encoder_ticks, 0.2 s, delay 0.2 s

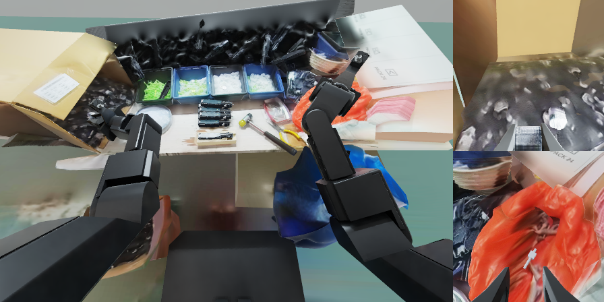R joints -22 10 19 -93 14 -54 67, 624 -301 167, 67 -55 -50, -63 -77 -1, 28. L joints 31 -5 7 48 24 64 23, 608 483 72, 25 97 -4, 97 -25 1, 19. Torso joints 114. Base. Camera 219 24 532, 50 0 -87, 0 -100 0
1796,2165,2264,987,2203,1429,2806,28,2403,1994,2133,2599,2319,2781,2314,19,114,0,0,2048

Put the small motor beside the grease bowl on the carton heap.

1796,2165,2264,987,2203,1429,2806,28,2417,1979,2144,2567,2331,2759,2326,15,114,0,0,2048
